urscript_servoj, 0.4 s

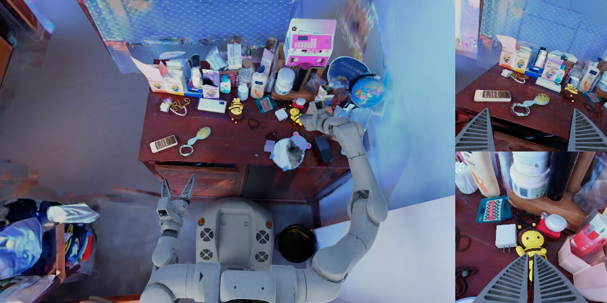R joints -17 -49 -42 -80 54 -66 11, 717 -290 92, 54 21 -81, 38 -93 1, 5. L joints 140 -16 -10 -168 -16 31 -11, 361 264 179, 94 0 -35, 11 -96 27, 119. Camera 77 51 1323, 34 1 -94, 4 -100 0
servoj([-0.2952, -0.8543, -0.7386, -1.3927, 0.9364, -1.1534, 0.1890]) # right
rq_move(244) # right
servoj([2.4456, -0.2872, -0.1788, -2.9281, -0.2776, 0.5401, -0.1934]) # left
rq_move(1) # left

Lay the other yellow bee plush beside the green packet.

servoj([-0.2898, -0.8543, -0.7455, -1.3856, 0.9330, -1.1524, 0.1969]) # right
rq_move(255) # right
rq_move(2) # left
